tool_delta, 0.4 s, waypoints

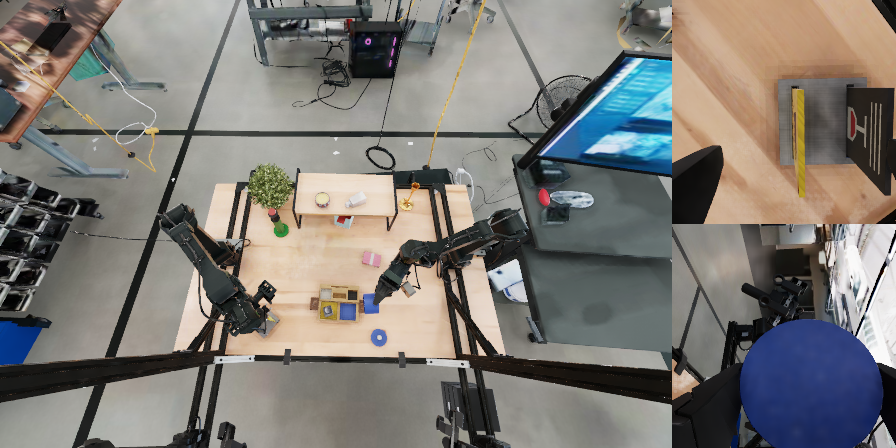R 116 792 102, -60 3 -80, -5 -100 0, 60. L -259 903 84, 18 97 -15, -63 0 -78, 78. Camera 1037, 0 91 42, 100 0 0

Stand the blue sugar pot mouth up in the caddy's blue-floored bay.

R470554499481497439489 L500500500500500500501
